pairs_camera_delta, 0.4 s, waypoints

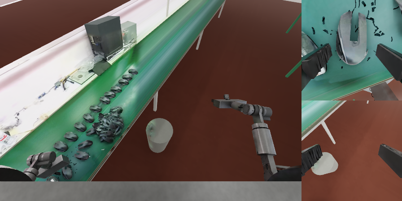R 500 1 1038, -1 -15 99, 100 0 1, 96. L -609 490 1012, 8 57 82, 82 -50 27, 73. Base. Camera 1153, 1 -61 -79

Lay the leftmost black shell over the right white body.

R: position x=+0 y=+0 z=+0 grip=-1 | L: position x=-1 y=+15 z=+19 grip=-1 | base forward=+0 left=+0 turn_left=+0.0
